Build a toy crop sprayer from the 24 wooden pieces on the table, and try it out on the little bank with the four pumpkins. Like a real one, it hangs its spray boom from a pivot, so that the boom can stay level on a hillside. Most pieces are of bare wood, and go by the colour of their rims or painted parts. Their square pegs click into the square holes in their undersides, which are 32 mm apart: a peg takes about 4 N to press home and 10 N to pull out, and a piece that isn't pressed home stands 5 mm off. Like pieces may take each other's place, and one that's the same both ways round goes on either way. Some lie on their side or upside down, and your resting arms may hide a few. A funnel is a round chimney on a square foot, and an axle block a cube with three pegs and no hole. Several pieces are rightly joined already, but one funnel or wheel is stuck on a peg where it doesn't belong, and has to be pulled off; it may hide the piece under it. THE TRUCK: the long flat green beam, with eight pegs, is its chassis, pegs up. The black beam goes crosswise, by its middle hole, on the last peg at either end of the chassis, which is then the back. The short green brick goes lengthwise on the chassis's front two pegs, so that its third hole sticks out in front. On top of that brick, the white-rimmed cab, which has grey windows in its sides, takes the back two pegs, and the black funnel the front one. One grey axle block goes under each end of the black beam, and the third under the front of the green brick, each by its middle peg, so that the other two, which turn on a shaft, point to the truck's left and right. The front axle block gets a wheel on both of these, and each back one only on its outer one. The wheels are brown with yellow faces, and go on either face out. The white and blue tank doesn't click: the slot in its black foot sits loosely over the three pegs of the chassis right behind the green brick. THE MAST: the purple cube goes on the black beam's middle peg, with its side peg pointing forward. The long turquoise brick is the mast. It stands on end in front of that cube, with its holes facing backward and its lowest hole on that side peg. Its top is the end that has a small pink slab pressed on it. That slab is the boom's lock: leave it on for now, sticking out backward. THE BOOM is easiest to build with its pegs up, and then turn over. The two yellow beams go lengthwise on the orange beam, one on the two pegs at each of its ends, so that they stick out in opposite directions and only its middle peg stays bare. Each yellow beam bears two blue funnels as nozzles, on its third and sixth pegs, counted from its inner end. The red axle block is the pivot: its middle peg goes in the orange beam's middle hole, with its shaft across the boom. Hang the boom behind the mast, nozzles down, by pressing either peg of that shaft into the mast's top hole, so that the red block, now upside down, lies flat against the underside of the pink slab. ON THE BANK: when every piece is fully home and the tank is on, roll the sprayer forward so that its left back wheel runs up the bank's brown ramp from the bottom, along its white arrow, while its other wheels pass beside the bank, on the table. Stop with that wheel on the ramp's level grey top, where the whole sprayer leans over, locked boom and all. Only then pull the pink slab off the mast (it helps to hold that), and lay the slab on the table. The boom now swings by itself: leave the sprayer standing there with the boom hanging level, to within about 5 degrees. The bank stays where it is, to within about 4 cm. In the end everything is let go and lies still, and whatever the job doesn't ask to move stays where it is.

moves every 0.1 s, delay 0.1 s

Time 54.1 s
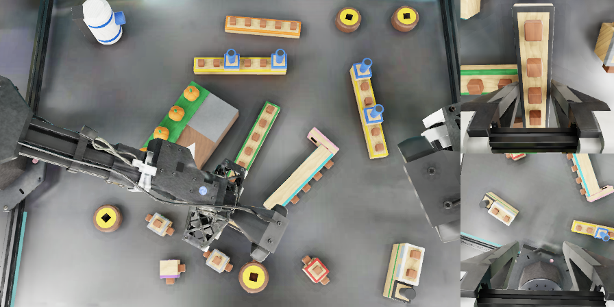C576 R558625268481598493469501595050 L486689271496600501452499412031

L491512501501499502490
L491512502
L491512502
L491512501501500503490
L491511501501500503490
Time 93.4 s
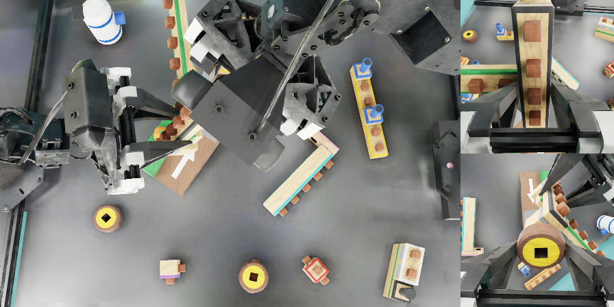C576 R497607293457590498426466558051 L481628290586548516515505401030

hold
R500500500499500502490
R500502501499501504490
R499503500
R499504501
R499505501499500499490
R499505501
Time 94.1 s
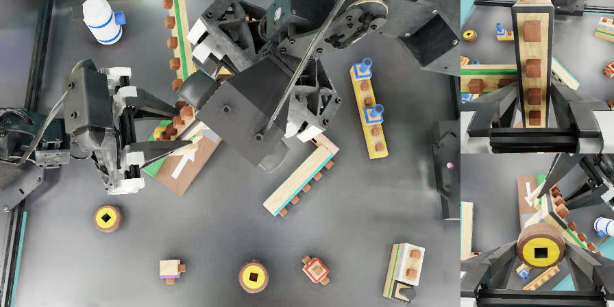C576 R497607292454589497427464558051 L481628290586548516515505401030

R499505502500500498490
R498507502
R497509503
R496509503
R497510503
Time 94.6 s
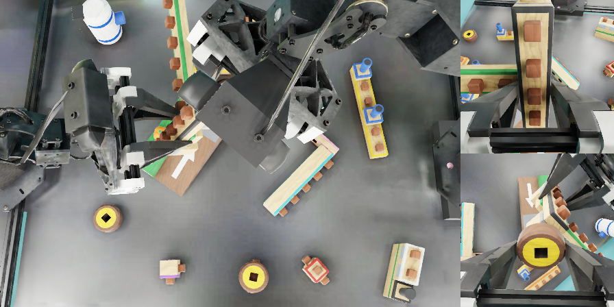C576 R497607292454589497427464558051 L481628290586548516515505401030

R497510503
R497509503
R498508503
R498508503
R498506502
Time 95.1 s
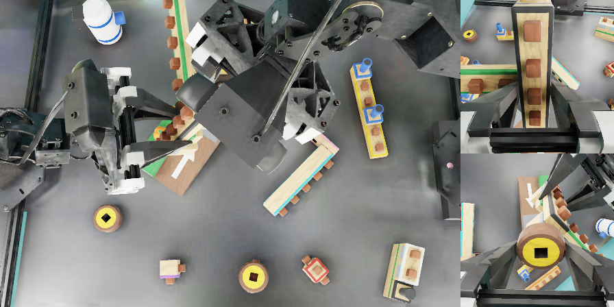C576 R496608292454589497427465558051 L481629290586548516515505401030

R498506501
R499505501
R499504501 L500497500
R499504502
R499503502 L500498499
R499503501 L500498499
R499504502
R499504501
R500500500 L501498500
R500500500 L501498500
hold
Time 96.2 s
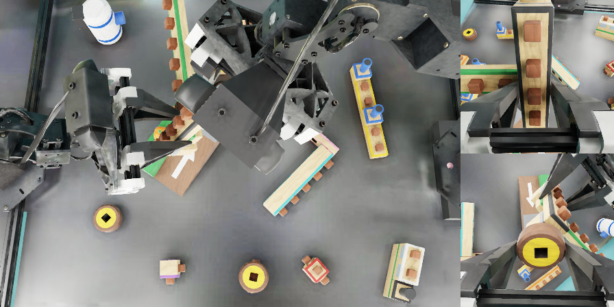C576 R496608292455589497427465558051 L480629290586549516515505401030

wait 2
R500499500500500501490
hold
R501494499
R504491499500500502490
R504491501
R504491501
R503493501
R502495500501500501490
R501496500
R501499501
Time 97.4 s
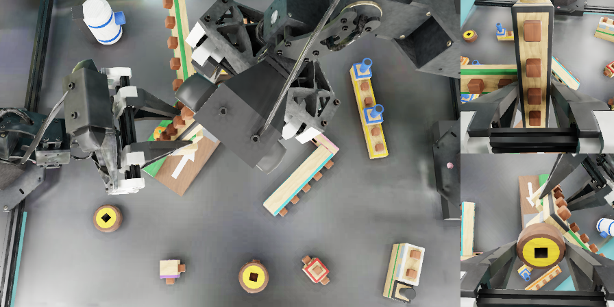C576 R497608292455589497427465558051 L481629290586548516515505401030

R500499500
R500501500500500500490
R499502500
R499504499
R499503499
R499502499
R499503498
R499503498
R499503499
R499503498
R499503499
R499503499
R499503499
R500502498
R499503499
R500500500
R500499499
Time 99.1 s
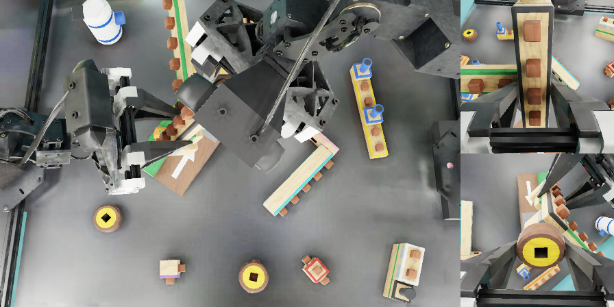C576 R496608293455589498427464558051 L481629290586548516516505401030

R502492499499499503490
R505488499498498505490
R505488499498498505490
R505489500499499504490
R504493501
R503494502500501502490
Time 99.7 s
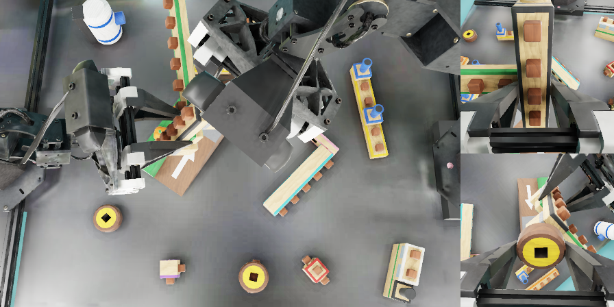C576 R497608292453588496426464557051 L481629290586548516515505401030

R502494502
R501496502500500501490
R501496502
R501499502500501500490
R500500502
R500502502500500499490
R500501502
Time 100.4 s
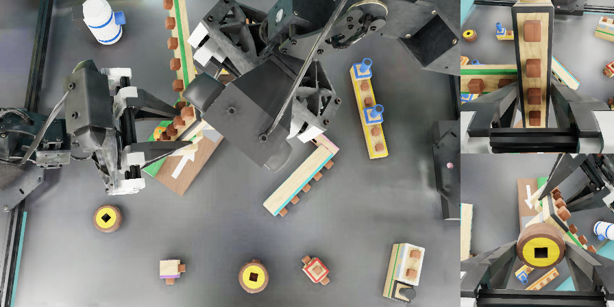C576 R496608292453588496426463557051 L481629290586548516515505401030

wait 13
R500499502
hold
hold
R500501502
R500500501
R500499500500500501490
R500497500
R502495500
R502495500
R503493500
R502493500
R502494500
R502493500
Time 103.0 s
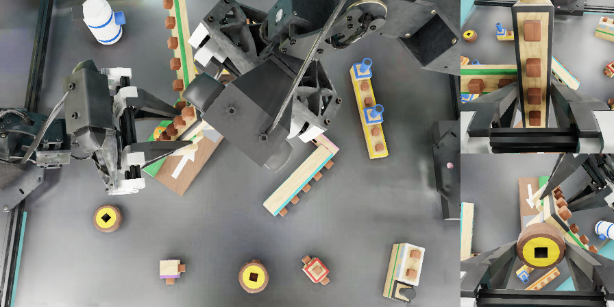C576 R497608292454588496426464557051 L481629290586548516515505401030

R502493500
R502493500
R501493500
R501493500
R502494500
R502496500
R501495500
R500498500
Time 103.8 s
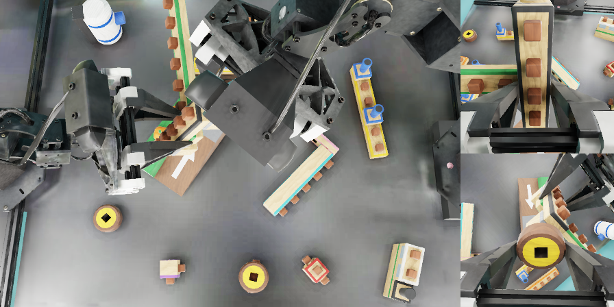C576 R497607292453588495426464557051 L481629290586548516515505401030

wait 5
R501499501
R502497503
R506498507
R509499512
R509502511
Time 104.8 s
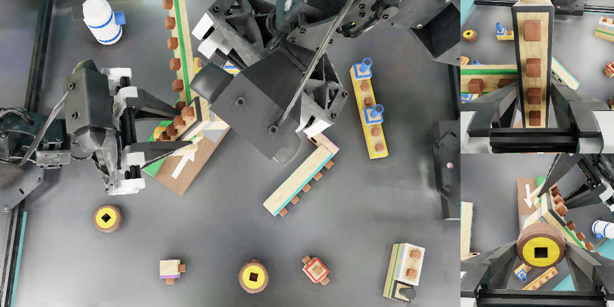C576 R498605293452588495427463557051 L481629290586548516515505401030

R506505509
R504506504
R502505500
R501504500
R501505500
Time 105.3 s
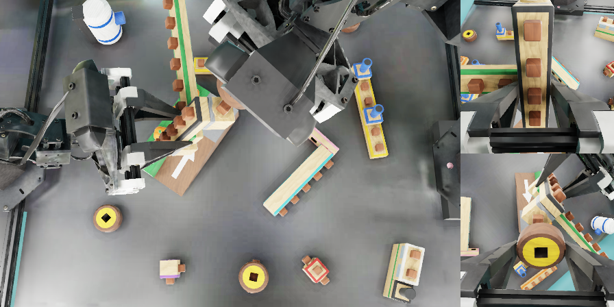C576 R500605296451587496427462557051 L481629290586548516515505401030

R501505499
R501505499
R500503500
hold
R499502500
R499502500
R499502500
hold
R500502500
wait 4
R498501497
R496501495
R493503491
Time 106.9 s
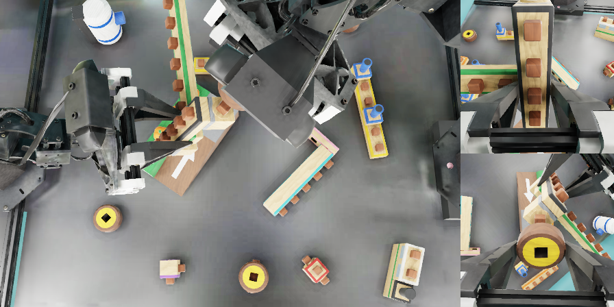C576 R500606296452588496427463557051 L481629290586548516515505401030

R490503486499501501490
R491502487
R493501492
R496499496
R498499497
